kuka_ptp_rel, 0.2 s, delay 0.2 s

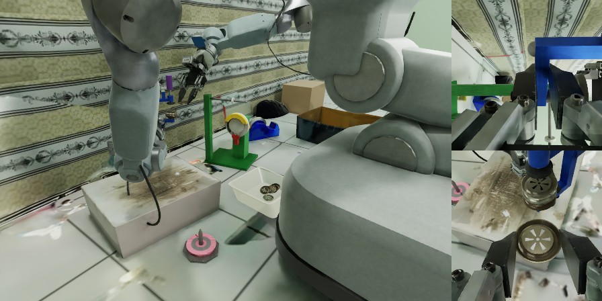R joints 0 75 -49 54 29 -2 -67, 489 130 301, -26 72 -65, 94 33 -1, 36. L joints 36 -35 52 -65 -137 14 60, 483 226 251, 71 -71 -1, 0 -1 100, 10. Camera -261 684 518, 64 -65 -40, -71 -70 0

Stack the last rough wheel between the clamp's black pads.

R: PTP_REL {A1 -0.43, A2 2.29, A3 -0.33, A4 0.10, A5 -0.30, A6 -1.74, A7 1.82}
R: GRIP(24.8)
L: GRIP(0.0)
